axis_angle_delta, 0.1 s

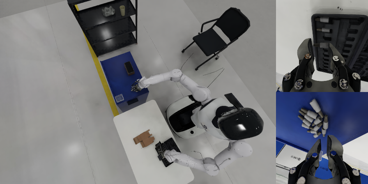R 440 -656 198, 32 -18 -93, -27 92 -28, 13. L 527 82 62, 22 -11 -97, -97 -3 -22, 31. Camera 641 -246 1531, -15 -27 -95, -88 48 0

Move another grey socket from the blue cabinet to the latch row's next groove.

right position: 0.1 0.0 0.0; rotation: 0.03 -0.97 -0.25 0.3; gripper: 1.3
left position: 0.0 0.0 0.0; rotation: 0.33 -0.36 -0.87 0.2; gripper: 2.1
